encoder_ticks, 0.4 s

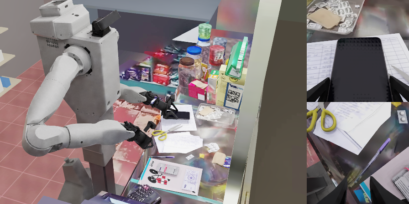R joints -54 -74 87 127 -60 -32 3, 422 -152 101, 32 55 -77, 86 -51 -1, 30. L joints -25 8 -10 -125 21 37 -38, 444 226 46, 80 26 -54, 29 -96 -4, 77. Torso joints -36. Base. Head 0 59. Camera 937 -1380 1284, -31 77 -56, 93 37 0
1433,1206,3033,3488,1363,1682,2081,30,1763,2142,1930,627,2285,2471,1614,77,-36,0,0,2048,2048,2722

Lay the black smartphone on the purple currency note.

1433,1206,3033,3488,1363,1682,2081,30,1803,2179,1882,641,2285,2494,1673,36,-36,0,0,2048,2048,2722
